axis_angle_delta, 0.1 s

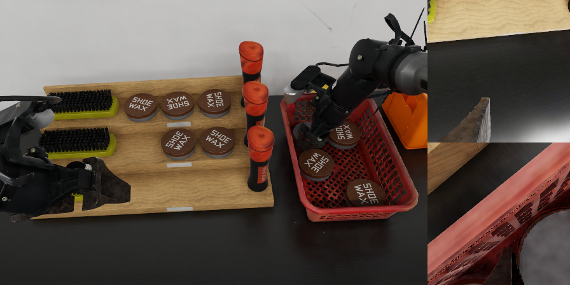R 493 -154 19, 18 26 -95, 78 -63 -2, 76. L 252 198 189, 33 -49 -81, -18 -87 45, 94. Camera 0 34 569, 66 2 -75, -3 -100 -4

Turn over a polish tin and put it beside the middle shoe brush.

right position: 0.0 0.2 0.1; rotation: 0.91 -0.31 -0.26 0.4; gripper: 7.5
left position: 0.6 -3.6 1.1; rotation: -0.62 0.71 0.33 13.6; gripper: 9.5
